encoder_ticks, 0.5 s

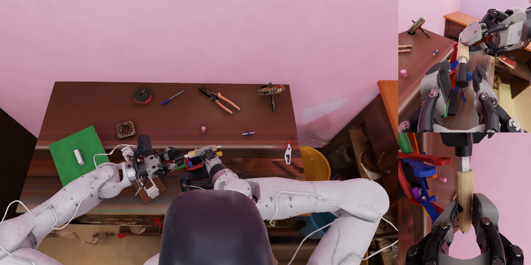R joints 17 -50 -14 -131 -63 -1 63, 439 -13 233, 77 40 -50, 47 16 87, 21. L joints 16 -26 2 -106 12 -31 18, 418 70 229, 31 -95 2, -92 -29 27, 30. Camera 78 14 1111, 45 -2 -90, -1 -100 1
2236,1481,1891,562,1337,2034,2764,21,2234,1751,2071,842,2187,1698,2251,30

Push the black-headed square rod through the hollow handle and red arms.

2236,1481,1892,562,1337,2034,2764,0,2233,1747,2071,843,2186,1703,2251,0
